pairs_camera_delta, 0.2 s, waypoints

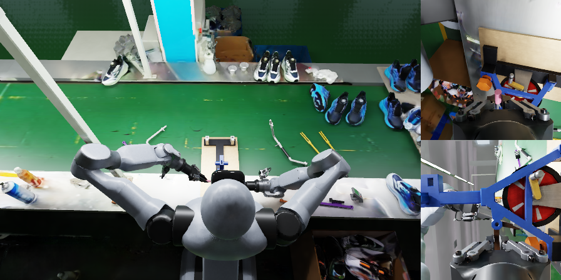R 65 244 1254, -100 0 1, 0 55 83, 10. L -21 220 1267, 71 51 48, -2 -67 74, 12. Camera 1330, -1 -54 -84

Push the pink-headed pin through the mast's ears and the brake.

R: position x=+0 y=+0 z=+0 rotation rx=+0.0 ry=+0.1 rz=+0.0 grip=-10 | L: position x=+4 y=+0 z=+0 rotation rx=-0.1 ry=+0.0 rz=+0.0 grip=-12
